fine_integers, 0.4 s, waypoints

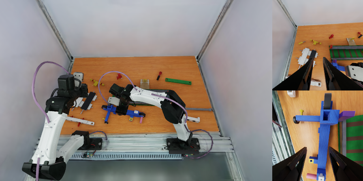R 200 92 84, -4 28 -96, 98 -15 -8, 56. L 262 288 275, 77 -3 -64, -6 -100 -2, 25. Camera -173 -9 944, 52 0 -85, 0 -100 0
19996,9199,8362,-22108,-18690,-2248,5560,26244,28795,27540,28329,-977,13341,2461

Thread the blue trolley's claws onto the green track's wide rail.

22003,9145,8170,-22661,-18950,-2992,5566,26359,26826,28450,27834,-1894,13118,2449
